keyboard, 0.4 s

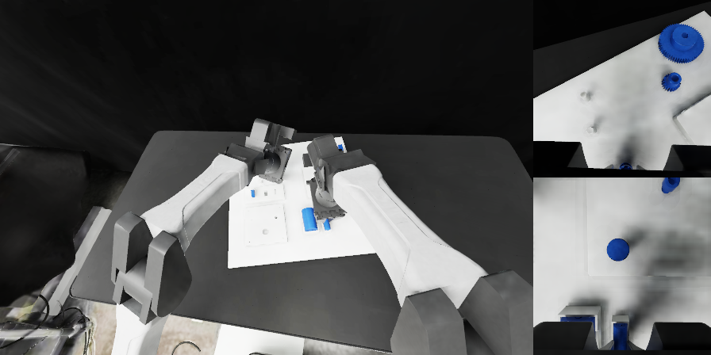R 87 568 228, -2 97 24, 100 0 7, 11. L -37 577 381, 29 79 54, 89 0 -46, 24. Camera 598, -10 83 55, 99 12 0

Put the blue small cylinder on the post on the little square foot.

R> d1 r3 z13 L> x24
